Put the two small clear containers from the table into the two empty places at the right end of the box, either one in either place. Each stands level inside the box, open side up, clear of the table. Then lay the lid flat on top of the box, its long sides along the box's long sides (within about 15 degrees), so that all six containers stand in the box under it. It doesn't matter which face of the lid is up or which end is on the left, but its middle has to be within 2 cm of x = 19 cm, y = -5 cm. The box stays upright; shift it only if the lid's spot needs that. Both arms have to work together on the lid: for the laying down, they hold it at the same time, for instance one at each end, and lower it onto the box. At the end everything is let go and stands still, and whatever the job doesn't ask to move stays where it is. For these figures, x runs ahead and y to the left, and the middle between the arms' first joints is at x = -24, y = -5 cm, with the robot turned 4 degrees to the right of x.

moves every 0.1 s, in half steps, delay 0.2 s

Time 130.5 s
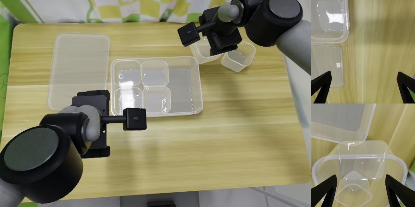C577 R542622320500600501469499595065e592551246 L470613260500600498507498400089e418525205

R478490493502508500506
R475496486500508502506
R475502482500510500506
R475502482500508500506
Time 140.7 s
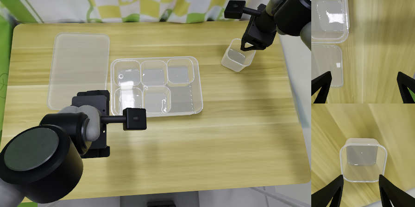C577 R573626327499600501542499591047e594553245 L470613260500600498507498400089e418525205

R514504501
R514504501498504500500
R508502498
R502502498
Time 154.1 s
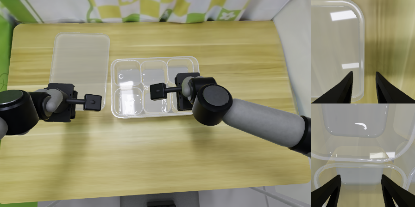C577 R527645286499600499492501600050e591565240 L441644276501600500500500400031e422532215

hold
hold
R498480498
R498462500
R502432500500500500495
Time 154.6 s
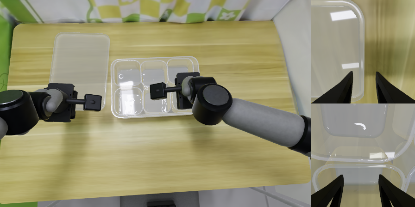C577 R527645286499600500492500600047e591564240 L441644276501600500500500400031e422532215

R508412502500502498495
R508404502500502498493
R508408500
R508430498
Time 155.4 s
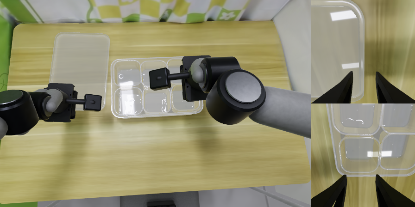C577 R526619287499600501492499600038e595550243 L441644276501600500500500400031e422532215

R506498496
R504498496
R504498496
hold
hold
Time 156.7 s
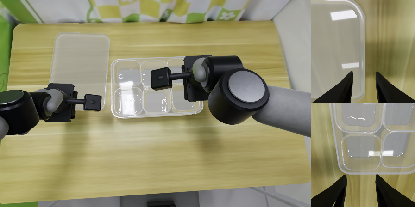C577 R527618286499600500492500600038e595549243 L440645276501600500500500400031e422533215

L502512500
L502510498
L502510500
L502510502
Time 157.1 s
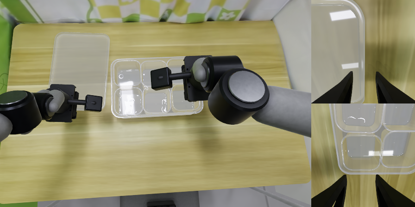C577 R527618286499600500492500600038e595549243 L440647276501600499499499400031e422534216

L502512500
L502512498
L502512500
L500510502
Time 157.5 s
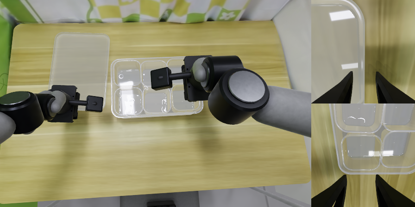C577 R527618286499600500492500600038e595549243 L441649276501600499499499400031e423535216

L502510500
L502508500
L502510500
L502510502
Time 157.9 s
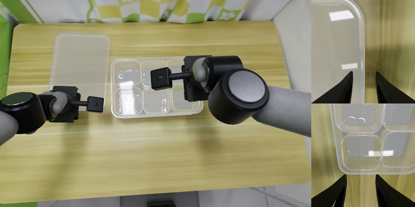C577 R527618286499600500492500600038e595549243 L440651276501600499499499400031e423537217

L502512500
L500500500
L500500500
hold
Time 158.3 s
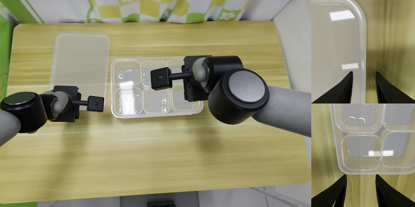C577 R527618286499600500492500600038e595549243 L440652277501600500499500400031e423538217

hold
L500500498500500500469
L500500498500500500469
L500500498500500500483
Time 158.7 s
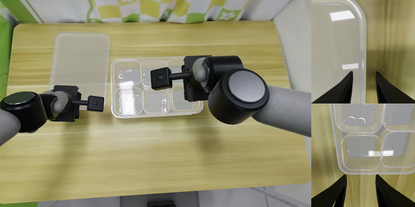C577 R527618286499600500492500600038e595549243 L440652277501600500499500400024e423538217

hold
hold
hold
L502488500
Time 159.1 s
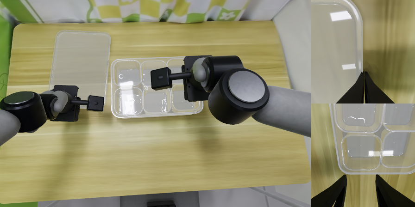C577 R527618286499600500492500600038e595549243 L440652277501600500499500400001e423538217

L500476500
L500468500
L498472502
R500500502500494500500 L498472500
R502500504500490500500 L498470496
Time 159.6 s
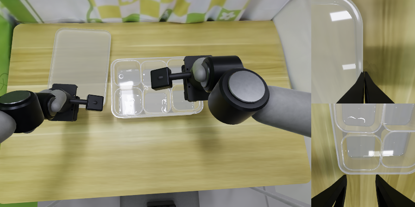C577 R527618286499600500492500600038e595549243 L441649277501600501498501400000e423535216

R504500504500488500500 L498466500
R506502506500488500500 L496464502
R504502506500488500500 L498466500
R504500506500490500500 L498470498
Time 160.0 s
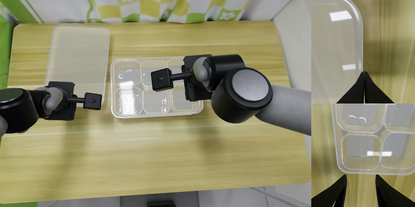C577 R528618287499600500487500599038e596548243 L441643277501600500498500400000e422532215

R506500506500488498500 L498470500
R507502508500488498500 L498468498
R507502508502486500500 L500464498
R508504506500486500500 L500464500
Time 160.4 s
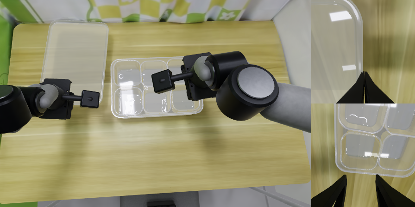C577 R528618287499600500479500598038e597547242 L441638277501600500498500400000e422528213

R507502508500486500500 L498466500
R504502506500486500500 L498470500
R509502511502482498500 L506472498498510502500
R511502513502478498500 L514474499500520502500
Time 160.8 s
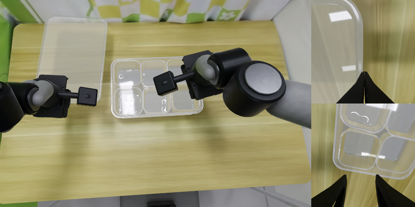C577 R528618288498600499470500595038e599546241 L441632277501600501498501400000e421524211

R513502515502476498500 L522474499500526500500
R515502517500470498500 L526480500500532500500
R515502519500464498500 L528488500500536500500
R513502515502478498500 L522496499500524500500
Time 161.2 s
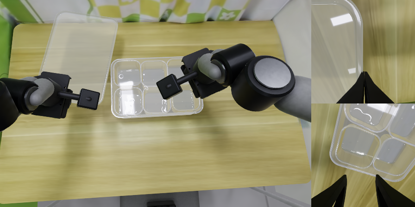C577 R529618289498600499455500589038e601544240 L444628277500600500485500401000e421522210

R513502513502478498495 L524498501500524500500
R513502515502468500495 L528498504500534500500
R513500515502478500500 L522498503500526500500
R515500517502480498500 L518500507500524500500
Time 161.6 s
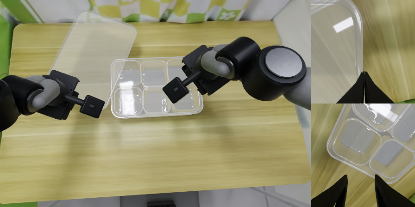C577 R531618291498600499438500578035e602543240 L448627277501600500465500406000e422521210

R511502515502470498500e498486502 L517500511500530502500
R509502515502476500500 L515500511500522502500
R509500515502476500500 L519498511500524500500
R507502512500468500500 L519498513500532500500
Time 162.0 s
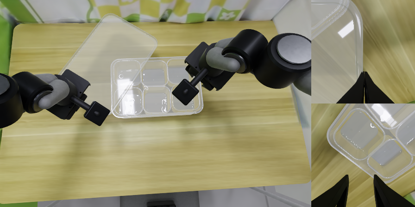C577 R533618294499600499425500567033e603541239 L452628278501600499448500415000e423522212

R507502514502478500500 L515496515500524500500
R505500516502478500500 L519494519502524500500
R503500512502468502500 L519498519502530502500
R505500516502476500500 L517498517502522502500
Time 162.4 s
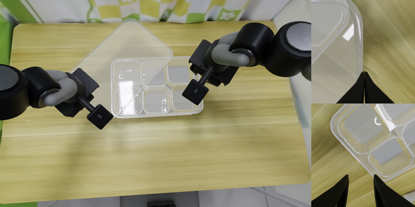C577 R536618295500600498416501554033e602540240 L456628279501600499433500426000e424523215

R503500514502476500500 L521496519502524500500
R501500512502468502500 L521498517500530500500
R501502512502476502500 L517498517500524500500
R501502512502478502500 L521498517502522500500
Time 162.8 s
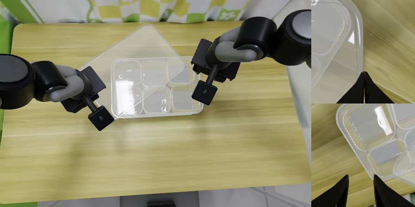C577 R537618297500600499407501537033e601540241 L459628281500600499421499439000e426524219

R497502510500474502500 L517500517502524500500
R501500512500474500500 L521498519502524498500
R498502508502484500500 L515498513500514498500
R496500506502484502500 L515498511500514498500
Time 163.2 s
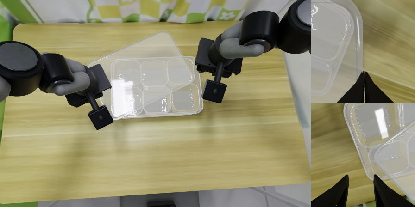C577 R539618299500600499402500521033e600540242 L462628284499600499411499454000e428526222

R498500506500482502500 L513500513500516498500
R502502508500482502500 L515498517502518498500
R500502508502482502500 L517498515502516498500
R496502506500486502500 L513498511502512498500
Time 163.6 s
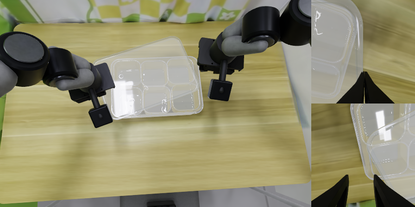C577 R540618301500600499401500511033e598541243 L464628285499600499407499464000e429527225

R496502504500488500500 L513498511502510498500
R496502504500488500500 L511498511500512498500
R498500504500488502500 L511498511500512498500
R498500504500490502500 L513498511502510498500e502512506
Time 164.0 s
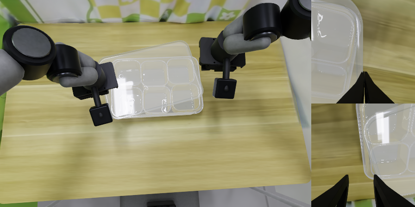C577 R540618302500600499400500502033e597541244 L466628287499600499404499473000e431528227

R498502504500490500500 L513498509502510498500
R496502502500490500500 L512500507500512500500
R496500504500490502500 L512500505498512500500
R496500502500492502500 L513498511500512498500
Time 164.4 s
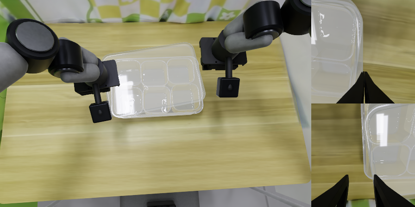C577 R541618302500600499400500496033e596542245 L468628288499600500402499480000e432530228

R496502502 L509498511502510498500
R494502500 L511500509502510498500
R496502500 L513498509500512498500
R496502500 L509496509500508498500
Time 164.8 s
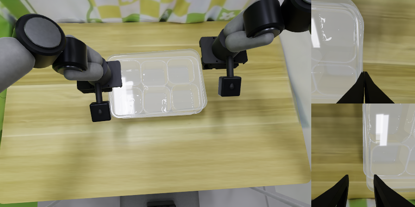C577 R541618303500600499400500493033e595542245 L469628289499600499401499488000e433531230

L508496506
L504498504
L504498504
L502498504
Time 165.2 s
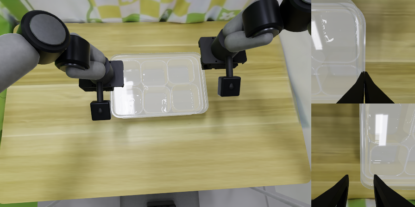C577 R541618303500600499400500492033e595542246 L470628290499600499400499493000e434531231

hold
hold
hold
hold
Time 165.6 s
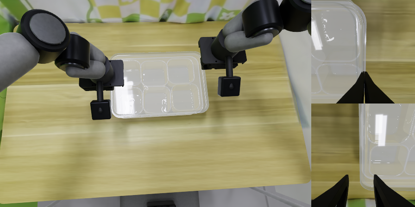C577 R540618303500600499400499492033e595542246 L471628290500600499400500493000e434531231

R500510500
R500518500
R500520498
R500524496
R498520496
R498516498
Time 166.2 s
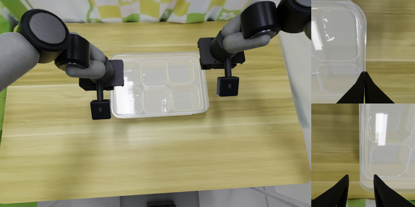C577 R541620304500600500400500492033e594543246 L471628290500600499400500493000e434531231

R498514498
R498516498
R498514498
R498514498
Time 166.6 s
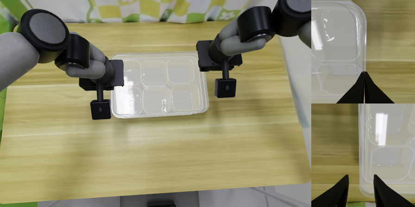C577 R540623304500600500400500492033e594545246 L471628290500600499400500493000e434531231

R500512500
R500512498
R500512498
R498508498
